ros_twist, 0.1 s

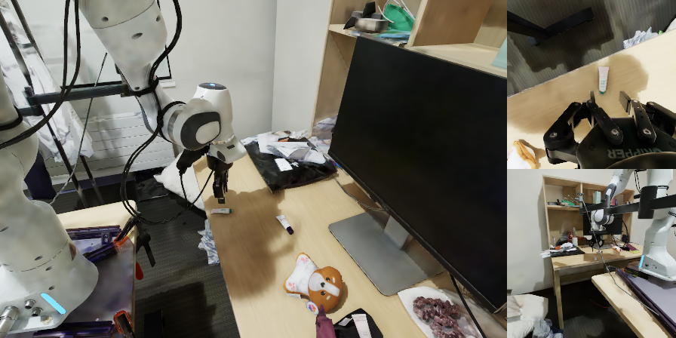R 412 165 80, 0 0 -100, 38 93 0, 50. Camera 296 -464 635, 26 77 -58, 95 -33 0

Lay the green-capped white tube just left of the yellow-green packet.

twist: {linear: {x: 0.005, y: -0.002, z: -0.116}, angular: {x: 0.00, y: 0.00, z: 0.00}}
gripper: {position: 0.050}
